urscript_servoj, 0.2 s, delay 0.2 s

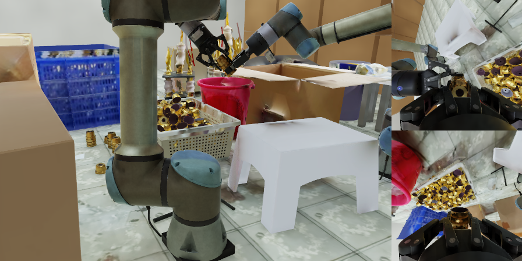R joints 117 -93 112 -154 -70 -19, 428 43 369, 43 61 -67, -82 57 0, 46. L joints 54 -79 81 -93 -132 -1, 437 52 390, -39 -55 -74, 43 61 -67, 46. Camera -580 765 541, 82 -47 -32, -50 -87 0
servoj([2.0459, -1.6227, 1.9463, -2.6834, -1.2268, -0.3275]) # right
rq_move(120) # right
servoj([0.9361, -1.3785, 1.4088, -1.6254, -2.3118, -0.0163]) # left
rq_move(120) # left

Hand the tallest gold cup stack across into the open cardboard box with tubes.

rq_move(236) # right
servoj([0.9362, -1.3785, 1.4088, -1.6245, -2.3118, -0.0155]) # left
rq_move(72) # left
